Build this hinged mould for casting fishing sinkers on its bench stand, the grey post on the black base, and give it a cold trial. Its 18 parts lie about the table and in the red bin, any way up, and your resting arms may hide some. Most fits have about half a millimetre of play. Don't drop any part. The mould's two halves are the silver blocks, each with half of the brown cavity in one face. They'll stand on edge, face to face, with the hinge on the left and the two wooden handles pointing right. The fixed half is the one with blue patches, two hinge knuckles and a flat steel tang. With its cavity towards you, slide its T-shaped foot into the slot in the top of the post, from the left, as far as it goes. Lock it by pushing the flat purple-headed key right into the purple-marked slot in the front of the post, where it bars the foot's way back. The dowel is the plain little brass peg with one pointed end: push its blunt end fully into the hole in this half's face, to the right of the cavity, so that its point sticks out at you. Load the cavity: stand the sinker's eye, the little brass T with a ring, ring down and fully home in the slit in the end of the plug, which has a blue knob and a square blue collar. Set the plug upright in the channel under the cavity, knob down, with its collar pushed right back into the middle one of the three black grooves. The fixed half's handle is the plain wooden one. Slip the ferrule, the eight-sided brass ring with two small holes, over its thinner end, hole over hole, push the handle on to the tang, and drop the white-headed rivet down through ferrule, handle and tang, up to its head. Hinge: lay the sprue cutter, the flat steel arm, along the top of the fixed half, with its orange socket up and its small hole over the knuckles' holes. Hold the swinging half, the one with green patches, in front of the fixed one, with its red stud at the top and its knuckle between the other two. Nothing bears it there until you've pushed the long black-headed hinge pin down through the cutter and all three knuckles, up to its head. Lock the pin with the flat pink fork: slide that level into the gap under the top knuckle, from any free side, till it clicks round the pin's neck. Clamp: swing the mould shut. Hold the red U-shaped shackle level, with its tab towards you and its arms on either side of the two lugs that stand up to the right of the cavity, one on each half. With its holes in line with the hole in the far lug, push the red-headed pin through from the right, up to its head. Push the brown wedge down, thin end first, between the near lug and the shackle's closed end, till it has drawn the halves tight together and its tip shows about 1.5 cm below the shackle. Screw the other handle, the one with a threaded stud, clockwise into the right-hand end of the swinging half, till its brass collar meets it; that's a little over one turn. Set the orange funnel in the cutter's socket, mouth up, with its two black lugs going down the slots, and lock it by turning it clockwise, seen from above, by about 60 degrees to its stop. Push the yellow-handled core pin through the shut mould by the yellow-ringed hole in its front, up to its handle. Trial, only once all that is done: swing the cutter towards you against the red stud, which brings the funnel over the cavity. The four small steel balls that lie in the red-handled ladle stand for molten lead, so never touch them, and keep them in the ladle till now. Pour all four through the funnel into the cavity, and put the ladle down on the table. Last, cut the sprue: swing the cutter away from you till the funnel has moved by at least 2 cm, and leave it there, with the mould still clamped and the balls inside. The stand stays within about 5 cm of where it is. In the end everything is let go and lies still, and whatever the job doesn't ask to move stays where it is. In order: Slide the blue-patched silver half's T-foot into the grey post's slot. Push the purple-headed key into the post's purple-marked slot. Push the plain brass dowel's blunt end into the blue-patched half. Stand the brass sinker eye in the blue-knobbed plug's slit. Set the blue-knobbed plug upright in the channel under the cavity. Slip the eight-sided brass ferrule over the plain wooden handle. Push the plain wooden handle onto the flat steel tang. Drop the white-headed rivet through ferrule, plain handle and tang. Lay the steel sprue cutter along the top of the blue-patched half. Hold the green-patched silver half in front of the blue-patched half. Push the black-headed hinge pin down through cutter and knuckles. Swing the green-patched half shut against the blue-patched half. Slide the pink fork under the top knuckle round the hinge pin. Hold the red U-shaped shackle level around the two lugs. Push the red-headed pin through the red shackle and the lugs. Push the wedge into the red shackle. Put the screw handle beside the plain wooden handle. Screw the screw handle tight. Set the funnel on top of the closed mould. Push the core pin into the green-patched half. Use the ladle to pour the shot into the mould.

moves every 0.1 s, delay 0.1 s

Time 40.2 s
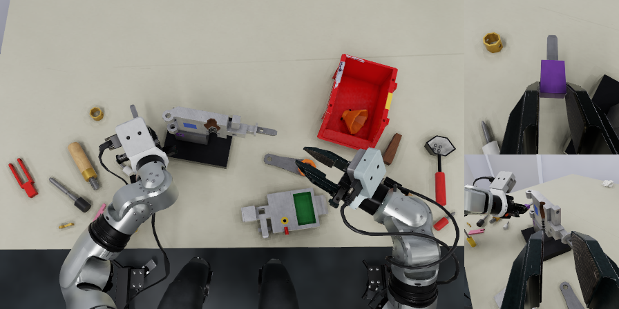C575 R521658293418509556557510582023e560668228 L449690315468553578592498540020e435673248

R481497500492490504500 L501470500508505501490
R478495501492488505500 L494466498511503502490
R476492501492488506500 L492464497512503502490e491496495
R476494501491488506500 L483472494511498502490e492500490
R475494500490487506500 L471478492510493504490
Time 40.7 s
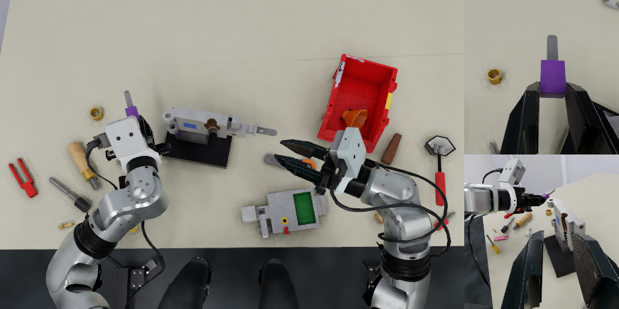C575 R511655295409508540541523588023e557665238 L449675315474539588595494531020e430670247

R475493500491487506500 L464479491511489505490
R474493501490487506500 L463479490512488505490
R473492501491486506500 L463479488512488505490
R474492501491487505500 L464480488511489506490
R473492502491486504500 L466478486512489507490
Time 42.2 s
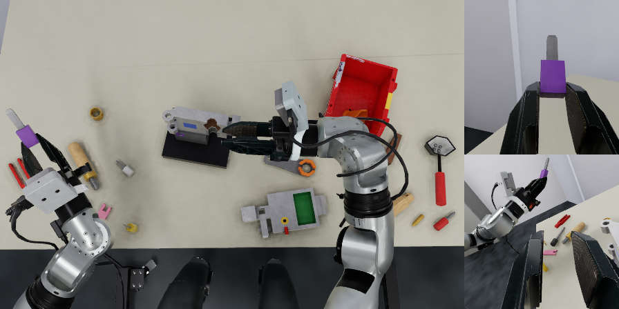C575 R491648298400501506506548588023e545655256 L418648297447479582584502554020e418667223

L527473489512516513490
L532481491509519511490
L535486492507520510490
L537492491506520509490
L539496490505521509490
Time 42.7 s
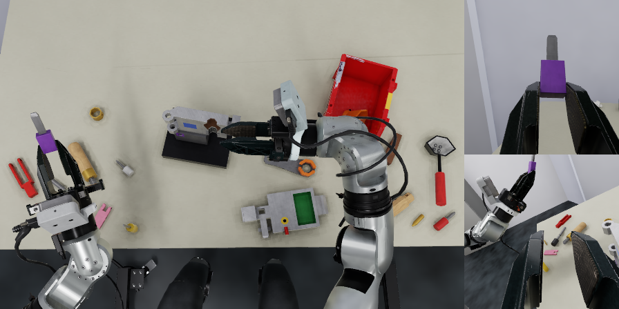C575 R490648298400501505505547588023e544655256 L429640293471462588594509534020e416665216

L540502489505520509490
L541506488505520508490
L528506491504513506490
L524510497503508505490
L523514502503505504490e504511511
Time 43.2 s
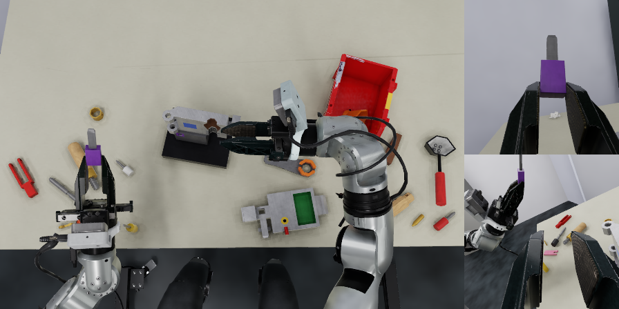C575 R490648298400501505505547588023e544655256 L447639288504452588598519506020e417665213

L530517508502504503490
L533519512500504502490
L536518514497504501490
L538517514496505501490
L535514512496505501490
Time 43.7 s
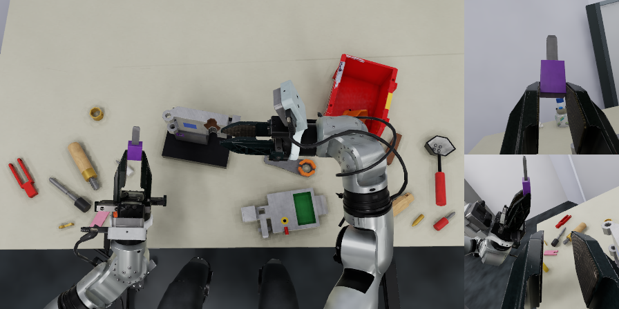C575 R490648298400501505505547588023e544655256 L461643292513447584598520498020e422673222

L536511510496506501490
L536509508497507501490
L535508507497507500490
L529508506498505501490
L518507504498503501490
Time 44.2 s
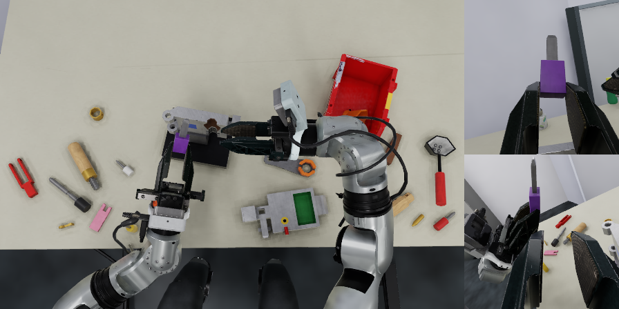C575 R490648298400501505505547588023e544655256 L477644295521449583597519487020e430679231

L511512502
L507515501
L506515500499501500490
L504513500
L504511499
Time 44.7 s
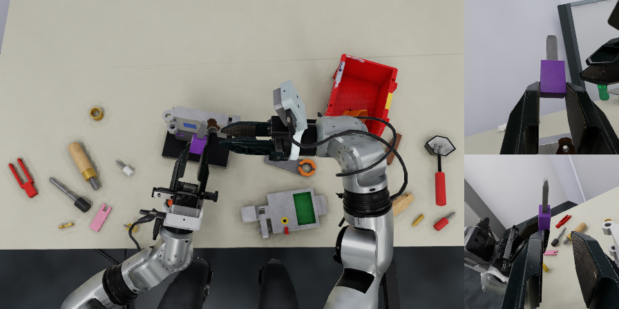C575 R490648298400501505505547588023e544655256 L482648295524450583597521485020e433681233

L504510499499501499490
L503511499
L503511500
L503509500500501500490
L502505500
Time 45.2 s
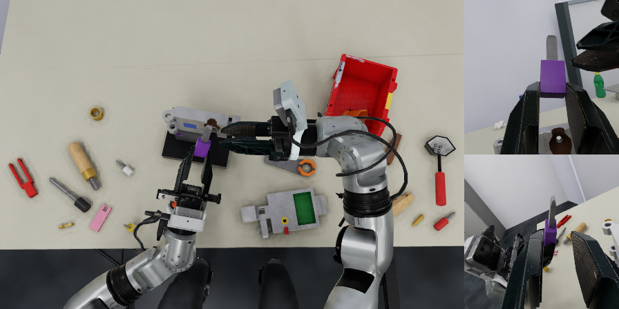C575 R490648298400501505505547588023e544655256 L483652295525450583597520484020e434682232

L501503499
L500502499
L501503499
L501502500
L501502500
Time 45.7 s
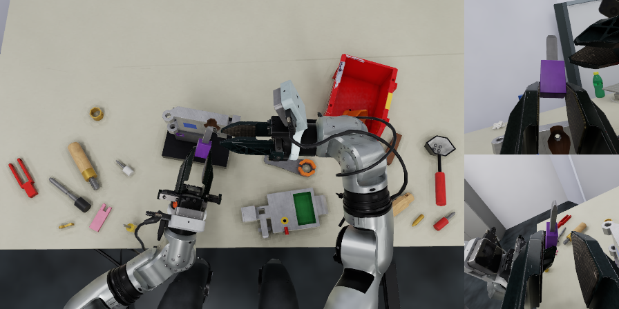C575 R490648298400501505505547588023e544655256 L483653295525450583596521483020e434682232

hold
hold
hold
hold
R493500499500499501500
R487500499
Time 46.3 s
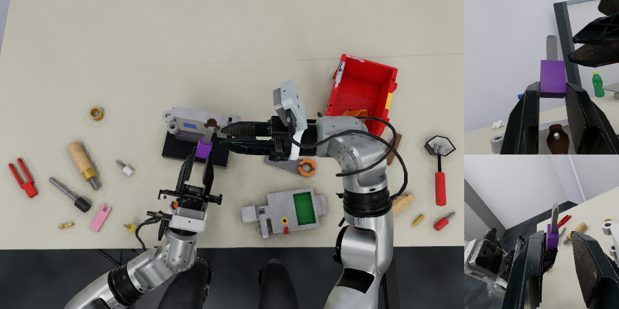C575 R490648297400500505505547588023e544655257 L483653295525450583596520483020e434682232

R484500499500499501500
R486499499
R490498499500499501500
R492498499
R493498499
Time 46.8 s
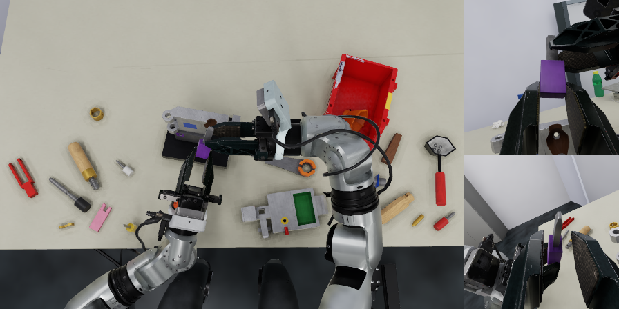C575 R484648297400500503503547588023e541656258 L483653295525450583596520483020e434682232

R492499500
R491499499
R492498499
R496499499
R498498499
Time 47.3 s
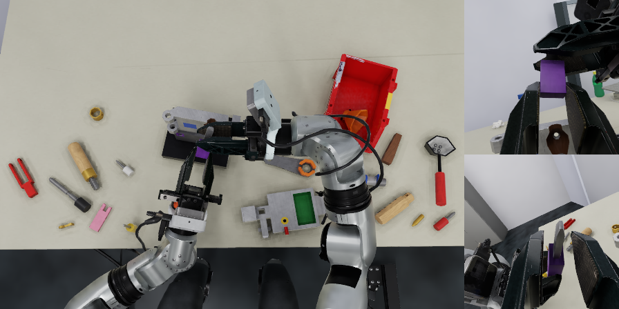C575 R481648298400500503503548588023e539656258 L483653295525450583596520483020e434682232

R499498499
R500498499
R500498499
R500498499
hold
hold
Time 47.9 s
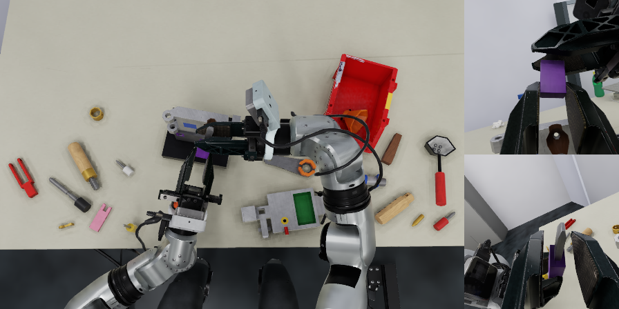C575 R481648297400499503503548588023e539656259 L483653295525450583596520483020e434682232

R500499500500500501478
R500500500500500500478
R500500500500500500490
hold
hold
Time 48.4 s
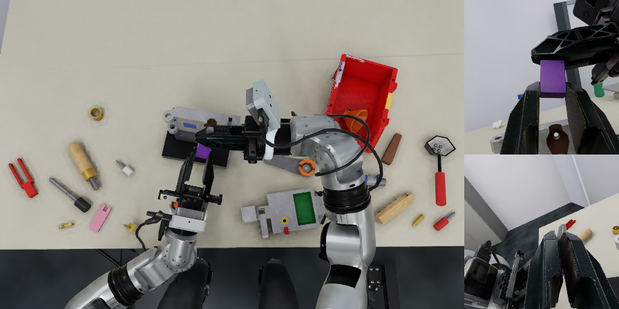C575 R481648297400499504503548588005e539656259 L483653295525450583596520483020e434682232

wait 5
L500500500500500500514
L500499500500500500512
L500500500500500500508
hold
hold
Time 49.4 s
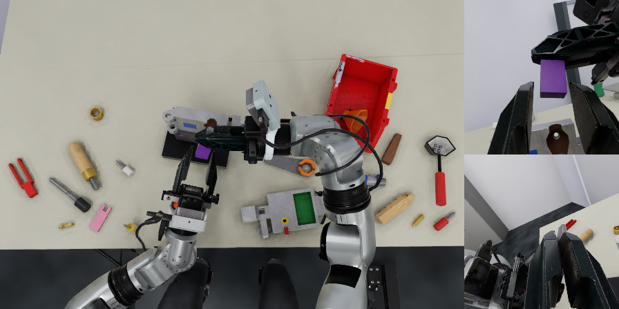C575 R481648297400499503502548588005e539656259 L483653295525450583596520483030e434682231

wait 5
R505486496497498503496 L498503495
R510473491494496505497 L497507490
R512470491493495506497 L497507488
R516473488492494508496 L500510484497505497500
R519476485490492509497 L502515481493510494500
R523492482489492511496 L505515484490515491500
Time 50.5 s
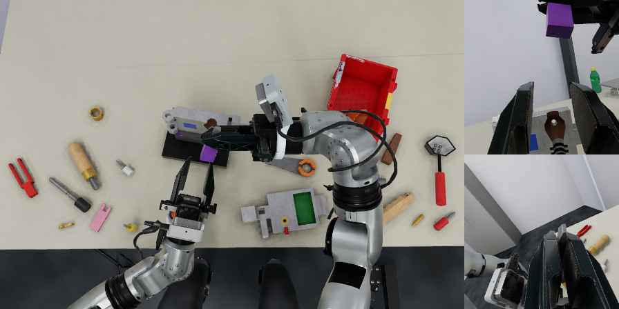C575 R485638294400492497493554584005e540653259 L482657291526452584596519480030e432682228

R523509483489492512497 L508511489489517489500
R516526488493494509497 L508505493490516488500
R508528493498497505496 L506503495491514489500
R503528497 L505502496493512491500
R501520498 L503502498495508494500
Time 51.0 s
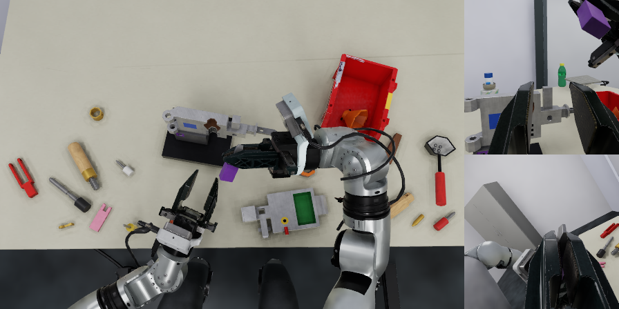C575 R491645288403478491479561576005e544659255 L485661287538459583591502459030e429680224

R500510499 L503500497495510491500
R500504499 L503500496493513489500
R500503500 L502499496492516486500
R501503500 L502499496491516485500
R501504500 L502499496491516485500
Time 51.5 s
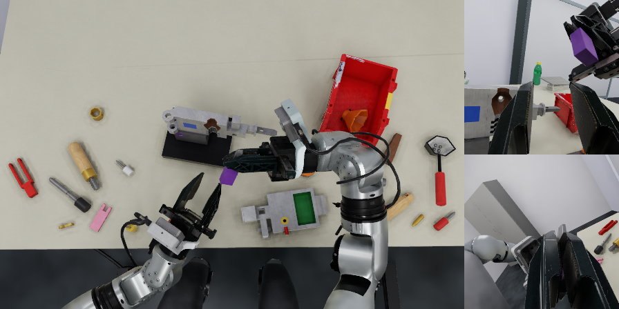C575 R491648288403478490479560577005e544661254 L487661285548460578581485443030e427678225

R501503500 L502499496491516485500
R501502500 L502499497491517485500
R500501500 L502499497491517485500
L502500497491517486500
Re505496499 L503500496491516486500
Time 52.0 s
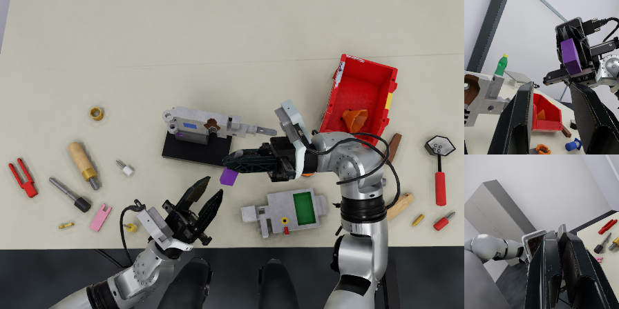C575 R491648288403478490479561577005e545661254 L489660283558459570558461429030e425675226

Re505496499 L502498496491516485500
L501496495492516484500
R499498500 L499497497495510490500
L498495498496508491500
L497493497497508491500
